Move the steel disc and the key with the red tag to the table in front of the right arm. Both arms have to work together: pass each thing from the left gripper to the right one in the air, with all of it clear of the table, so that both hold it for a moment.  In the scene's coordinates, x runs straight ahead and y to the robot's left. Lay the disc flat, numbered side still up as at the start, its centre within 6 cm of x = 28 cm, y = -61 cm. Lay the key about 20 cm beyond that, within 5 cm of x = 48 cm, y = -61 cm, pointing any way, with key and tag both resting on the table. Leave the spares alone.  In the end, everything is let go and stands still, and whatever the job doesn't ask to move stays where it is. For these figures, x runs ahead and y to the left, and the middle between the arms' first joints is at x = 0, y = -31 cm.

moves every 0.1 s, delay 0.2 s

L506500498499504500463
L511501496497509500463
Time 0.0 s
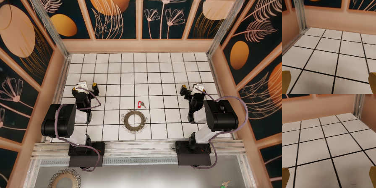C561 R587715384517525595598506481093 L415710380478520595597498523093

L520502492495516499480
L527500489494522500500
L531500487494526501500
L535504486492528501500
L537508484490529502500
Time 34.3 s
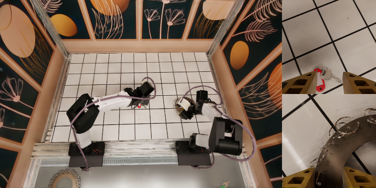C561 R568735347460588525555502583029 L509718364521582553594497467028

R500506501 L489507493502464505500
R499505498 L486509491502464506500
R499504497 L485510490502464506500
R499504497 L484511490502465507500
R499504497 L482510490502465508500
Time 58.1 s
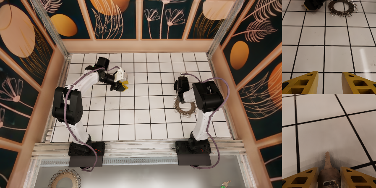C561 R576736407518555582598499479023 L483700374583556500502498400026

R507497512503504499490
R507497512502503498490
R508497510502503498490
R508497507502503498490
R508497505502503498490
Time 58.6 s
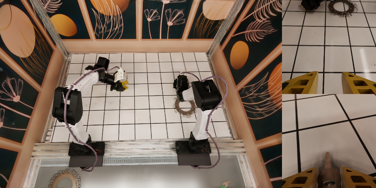C561 R576736410518553583598499479023 L483700374583556500502498400026

R507497505502503498490
R507497505502503498490
R507497505502503498490
R507497505502503498490
R505497503
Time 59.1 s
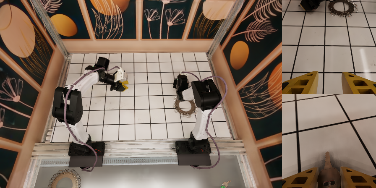C561 R576736411519553583598499479023 L483700374583556500502498400026

R504497502
R503497502
R502497502
R501497502
R501497502
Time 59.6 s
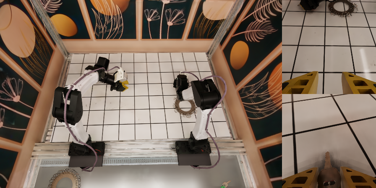C561 R577736412521552583597498477023 L483700374583556500502498400026

R500497502
R500497502
R500497502
R500497501
R500498501
R500498501
hold
R500498500500500501514
R499497500500500501509
R499497500500500501520
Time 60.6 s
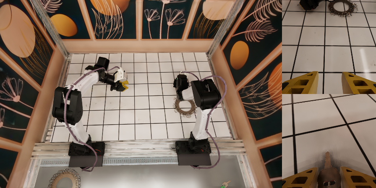C561 R577736412521552583597498477024 L483700374583556500502498400026

R499496500500500501511
R499493500500500501507
R499490500
R499482497
R498475495
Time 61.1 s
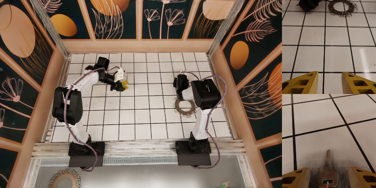C561 R577736412521552583597498476044 L483700374583556500502498400026

R496465487
R494459481
R493465472
R493477464495500500500
R491491462493499500500
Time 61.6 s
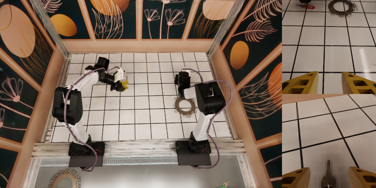C561 R577722411522547586597500476044 L483700373583556500502498400026

R491497464493500500500
R493501470493500500500
R494502475494500501500
R496504480495500501500
R497505483496501501500
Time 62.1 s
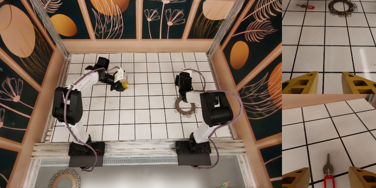C561 R575716404521548585597498477044 L483700373583556500502498400026

R496506485496500501500
R496505487496500501500
R496504487496500501500
R496504487497500501500
R497503489
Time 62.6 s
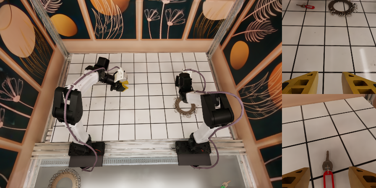C561 R575717402522549584597498476044 L483700373583556500502498400026

R499502494
R500501497
hold
hold
hold
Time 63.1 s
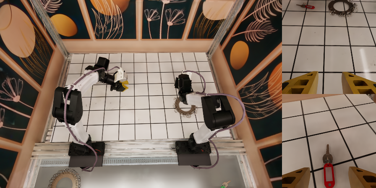C561 R574718399522552583597498476044 L483700373583556500502498400026

hold
hold
hold
hold
hold
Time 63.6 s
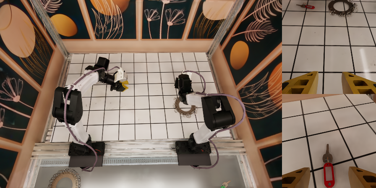C561 R574717399522552583597498476044 L483700373583556500502498400026

hold
hold
hold
hold
hold
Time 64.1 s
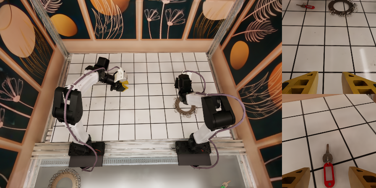C561 R574717399522552583597498476044 L483700373583556500502498400026

hold
hold
hold
hold
hold
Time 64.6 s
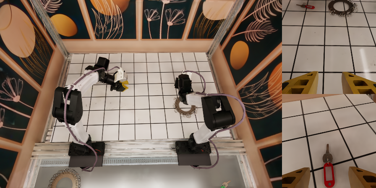C561 R574717399522552583597498476044 L483700373583556500502498400026

done
